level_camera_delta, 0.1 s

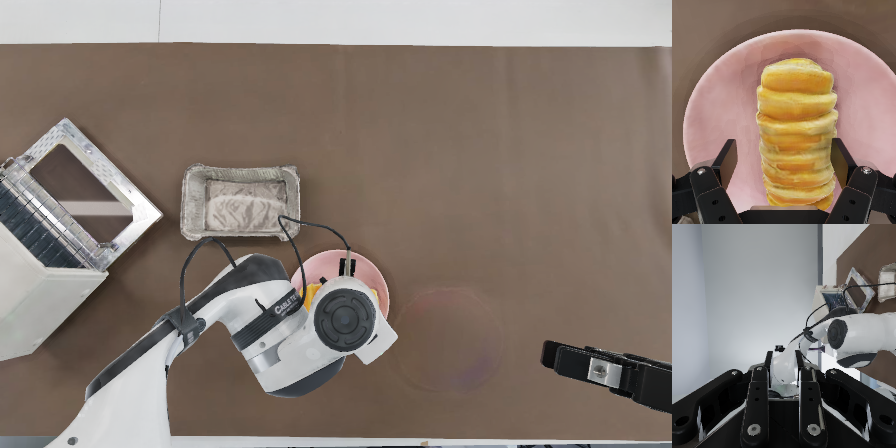R 181 355 -69, -97 9 24, 9 100 -2, 26. L 11 829 -44, 0 100 2, -9 2 -100, 78. Camera 874, 0 99 11, 100 0 0

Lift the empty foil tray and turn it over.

R500500500500500500499 L486459505502486504499
